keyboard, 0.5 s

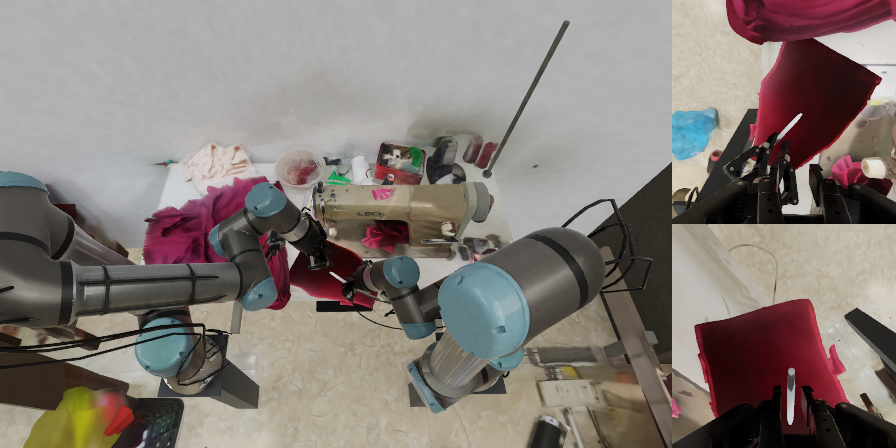R 37 1045 427, -38 88 28, -60 0 -80, 25. L -20 920 450, 44 90 0, -1 1 100, 35. Camera 1072, 0 86 52, 100 0 0

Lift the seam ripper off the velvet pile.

R> f5
